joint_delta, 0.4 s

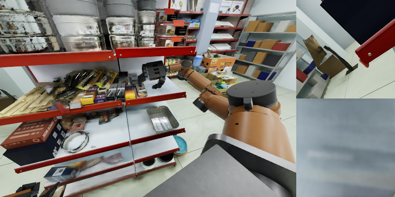R joints 154 -47 68 52 -60 62 -103, 717 -372 66, 41 -11 -91, -72 -65 -25, 84, tips -96 -66 156, -129 -153 148, -103 -174 151, -37 -91 42, -19 -109 35. L joints -74 -79 -148 83 -71 -107 9, 576 519 -344, 87 33 -38, 31 -94 -10, 151, tips -95 46 167, -183 208 114, -159 232 111, -37 91 43, -19 109 34. Torso joints 522. Base. Head -28 34. Camera 82 -26 426, 73 -39 -56, -47 -88 0

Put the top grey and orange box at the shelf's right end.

R526475484494490485495499t500500500m500500500r500500500l500500500 Lt501500500i501500501m500500500r500500499l500500500 B500500499
